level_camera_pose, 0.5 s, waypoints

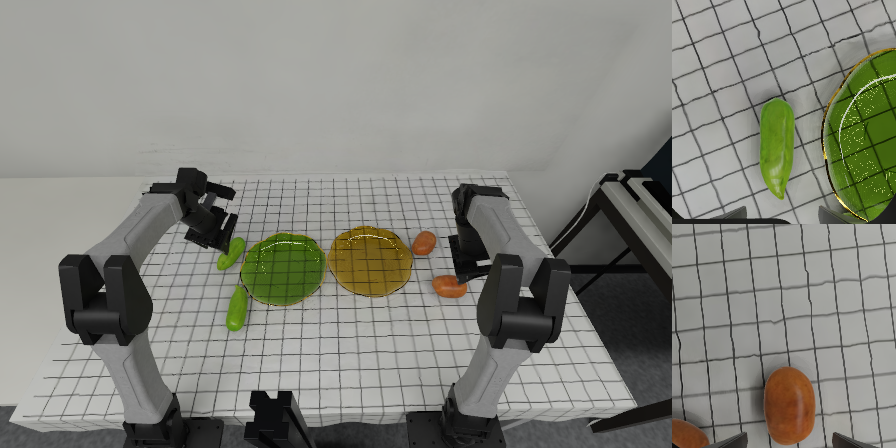R 314 698 441, 37 93 -4, -8 -2 -100, 72. L -329 699 506, 13 93 34, 94 0 -34, 62. Camera 810, 0 76 65, 100 0 0
R578674360537593496492498400072 L418675376513593534594500466062

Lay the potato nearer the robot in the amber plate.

R579685359537593496494498400072 L418688382512593534595499468062
